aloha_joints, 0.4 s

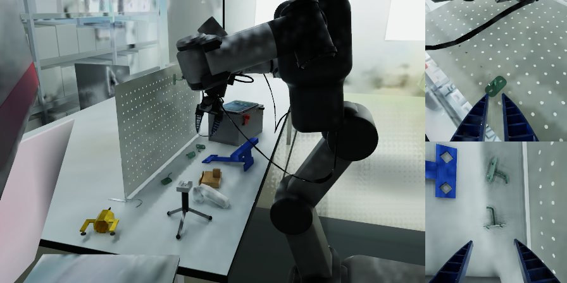R joints -30 -48 25 -90 122 -74 27, 415 -247 76, 19 25 -95, 98 -6 19, 57. L joints -73 37 -60 -117 -153 -65 -25, 455 -113 347, 65 -55 -53, 0 70 -72, 18. Camera -49 1175 575, 27 -90 -34, -96 -29 0
[-1.274, 0.651, -1.042, -2.034, -2.668, -1.134, -0.431, 0.17, -0.517, -0.839, 0.437, -1.576, 2.133, -1.286, 0.465, 0.56]

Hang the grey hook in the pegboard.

[-1.274, 0.651, -1.042, -2.034, -2.667, -1.135, -0.431, 0.18, -0.625, -0.818, 0.531, -1.441, 2.093, -1.284, 0.395, 0.55]
